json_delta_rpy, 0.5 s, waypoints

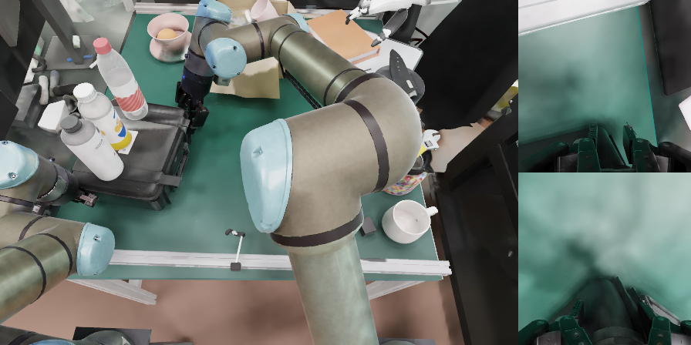R 591 210 66, -35 33 -87, -82 -56 11, 60. L 368 438 62, 25 17 -95, 27 93 24, 30. Camera 71 -8 771, 47 1 -88, 3 -100 0

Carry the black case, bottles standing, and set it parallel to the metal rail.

{"right": {"position": {"x": -2.9, "y": 3.2, "z": 5.3}, "rotation": {"roll": 0.1, "pitch": 0.1, "yaw": 0.2}}, "left": {"position": {"x": 2.3, "y": -3.0, "z": 3.1}}}
